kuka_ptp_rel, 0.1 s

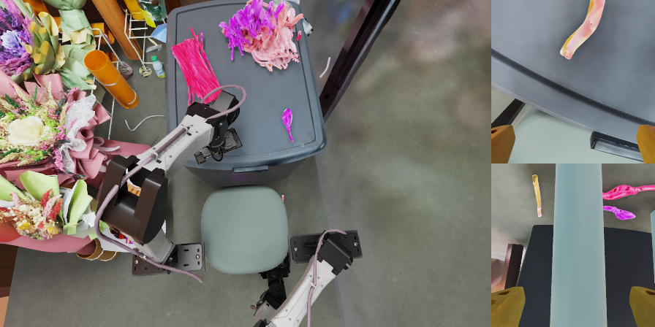R joints 135 179 66 -18 32 -36, -13 -96 -286, 77 -1 -64, -4 100 -7, 74. L joints -31 105 74 -55 -5 -50, 308 67 62, 11 4 -99, 35 -94 0, 83. Camera 2 -2 822, 32 -2 -95, -8 -100 -1

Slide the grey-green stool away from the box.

R: PTP_REL {A1 -0.13, A2 -0.02, A3 -0.15, A4 0.08, A5 0.07, A6 -0.09}
R: GRIP(75.2)
L: GRIP(83.7)
